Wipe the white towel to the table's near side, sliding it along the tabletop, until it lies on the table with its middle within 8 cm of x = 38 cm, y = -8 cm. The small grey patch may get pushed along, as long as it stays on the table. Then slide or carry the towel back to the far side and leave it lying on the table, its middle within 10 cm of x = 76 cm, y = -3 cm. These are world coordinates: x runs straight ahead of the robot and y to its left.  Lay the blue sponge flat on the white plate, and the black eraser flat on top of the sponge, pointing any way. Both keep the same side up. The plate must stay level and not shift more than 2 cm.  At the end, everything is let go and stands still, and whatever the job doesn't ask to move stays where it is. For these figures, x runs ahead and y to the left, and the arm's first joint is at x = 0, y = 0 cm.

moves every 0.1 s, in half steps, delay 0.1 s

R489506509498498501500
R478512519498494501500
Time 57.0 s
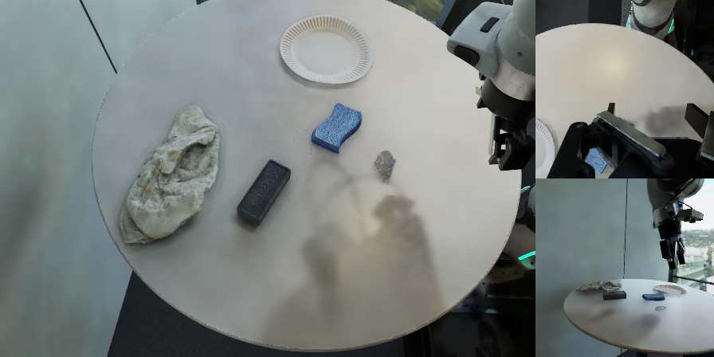C563 R585619329527596513500513401088e684554320

R449530544496482505500
R423546568492472507500
R400566592487456509500
R384578605483446511500
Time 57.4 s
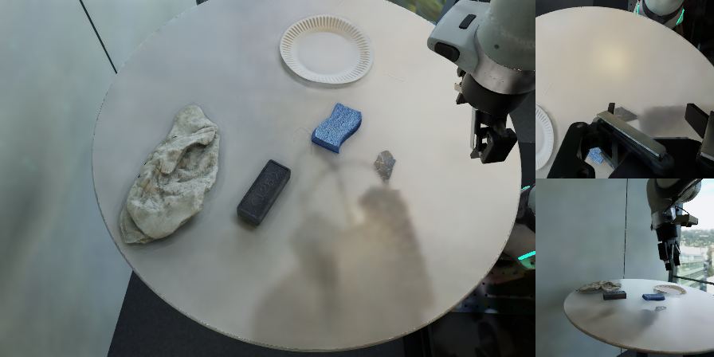C563 R577622334522597513509511401088e681552321

R377588609481436515500
R376592607481430515500
R380594601482430517500
R381596598484430516500
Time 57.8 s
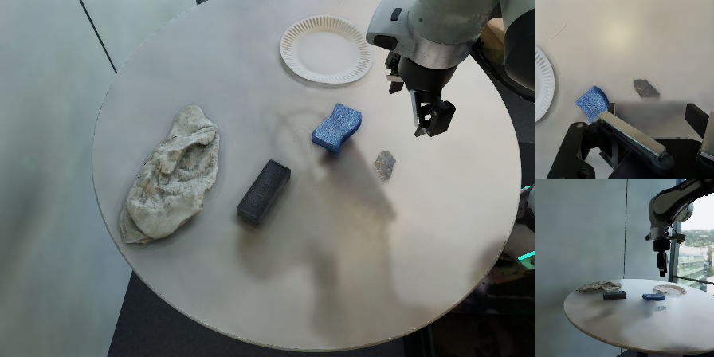C563 R559634350511599507538503407088e669548326

R395590588487442514500
R406584577490452510500
R424562556492466507500
R438542537493476504500
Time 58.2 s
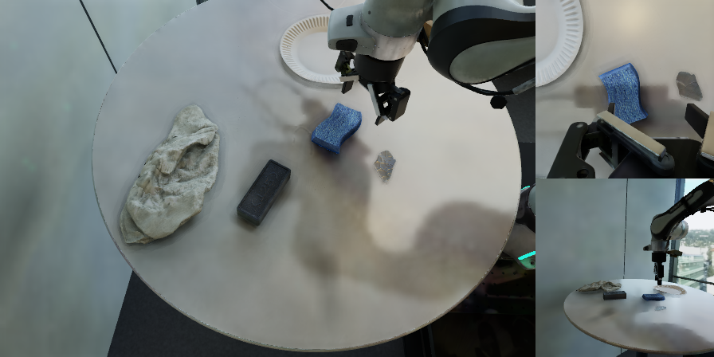C563 R545649364502600502562500422088e655545331

R456520520495486503500
R470504508497492504500
R481496503497496504500
R487492501
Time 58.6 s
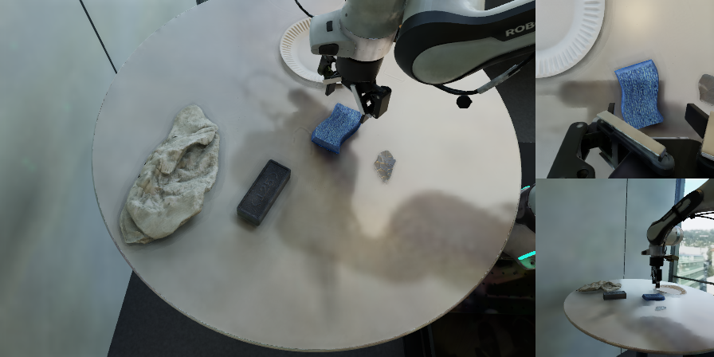C563 R540654367502600501567499426088e646545332

R489492501
R491494500
R493496499
R496498500
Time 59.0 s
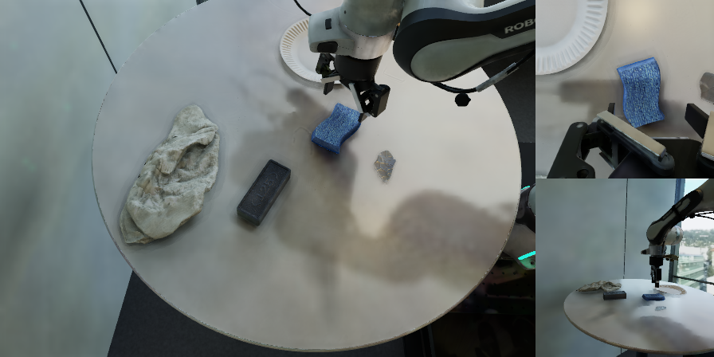C563 R539653367501600500568500426088e646545332

hold
hold
hold
hold
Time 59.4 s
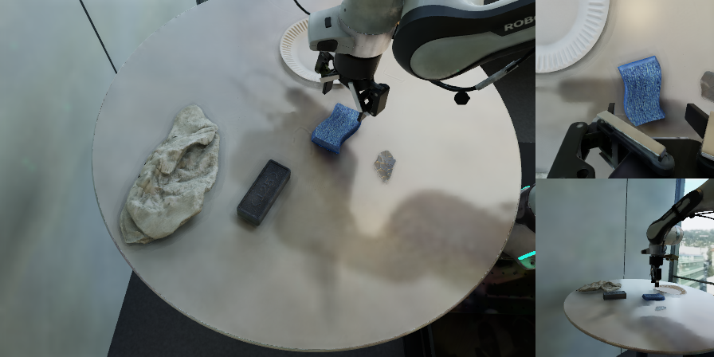C563 R539653367500600500568500427088e645545333

R499514498
R497528499
R497552499
R499574498
R503582496
R506580494
